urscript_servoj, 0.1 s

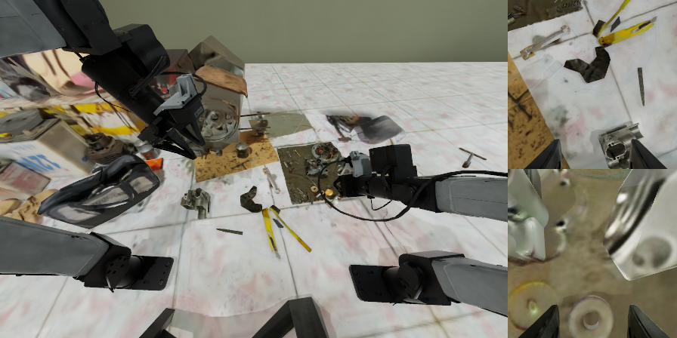R joints 8 72 21 -2 0 0, 280 -293 24, 59 8 -80, 13 -99 0, 44. L joints -19 87 89 -86 33 79, 228 153 240, -10 -55 -83, -98 17 1, 44. Camera -13 4 464, 62 4 -78, 4 -100 -2
servoj([0.1321, 1.2607, 0.3583, -0.0340, 0.0011, -0.0016]) # right
rq_move(141) # right
servoj([-0.3345, 1.5269, 1.5488, -1.4935, 0.5807, 1.3760]) # left
rq_move(141) # left

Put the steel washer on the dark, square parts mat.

servoj([0.1327, 1.1622, 0.4287, -0.2072, 0.0019, 0.0004]) # right
rq_move(140) # right
rq_move(140) # left
